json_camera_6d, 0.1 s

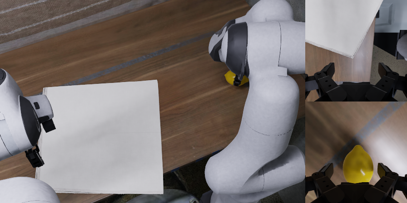R 328 -103 1446, 1 50 87, -32 82 -47, 85. L -320 132 1036, 2 54 84, 43 76 -50, 85. Camera 1252, 0 -50 -87
{"right": {"position": [0.328, -0.103, 1.446], "rotation": [0.947, 0.277, -0.165, -0.322, 0.821, -0.471], "gripper": 0.085}, "left": {"position": [-0.320, 0.132, 1.036], "rotation": [0.904, -0.371, 0.212, 0.427, 0.755, -0.497], "gripper": 0.085}}

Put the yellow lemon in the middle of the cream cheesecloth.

{"right": {"position": [0.323, -0.096, 1.453], "rotation": [0.946, 0.281, -0.163, -0.325, 0.822, -0.468], "gripper": 0.085}, "left": {"position": [-0.320, 0.132, 1.036], "rotation": [0.904, -0.371, 0.212, 0.427, 0.755, -0.498], "gripper": 0.085}}
